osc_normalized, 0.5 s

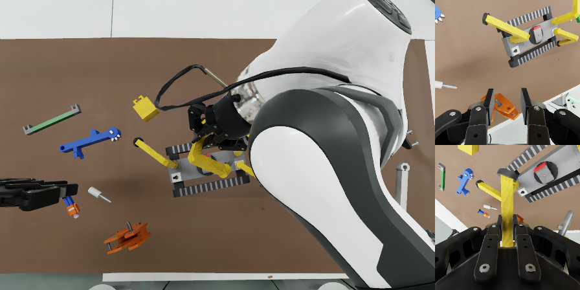R 525 33 288, -22 53 -82, -51 -78 -36, 17. L 430 294 308, 3 -47 -88, -16 -87 46, 34. Camera 462 0 748, 11 0 -99, 0 -100 0

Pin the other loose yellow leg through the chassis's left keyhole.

[-0.209, -0.015, -0.048, -0.007, 0.465, -0.345, 1.00, 0.036, -0.188, 0.088, -0.073, -0.255, -0.518, 0.21]
